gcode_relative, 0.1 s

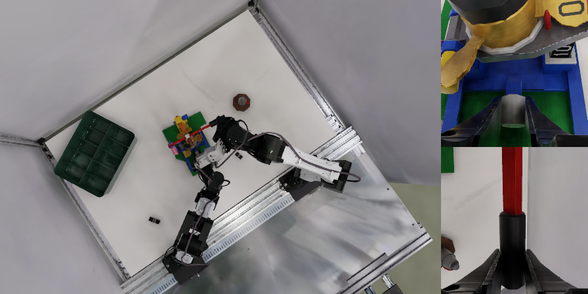R 351 -113 302, 69 38 -62, 67 -1 74, 20. L 326 22 40, 96 -11 -26, -11 -99 0, 18. Camera 205 -15 1425, 6 -4 -100, -56 -83 0

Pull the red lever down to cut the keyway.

T1 G91 G1 X0.2 Y0.3 Z-2.4 A0.7 B-0.1 C0.2 S0.0
T2 G91 G1 X0.0 Y0.0 Z0.0 A0.0 B0.0 C0.0 S0.0
